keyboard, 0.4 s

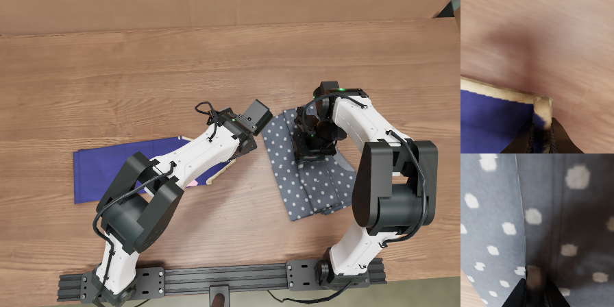R 194 798 236, -24 95 -21, 96 26 10, 12. L 12 810 277, -1 97 26, 92 -10 39, 12. Camera 828, 0 95 30, 100 0 0

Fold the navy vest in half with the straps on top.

R> x12 L> a10 r21 l4 x12
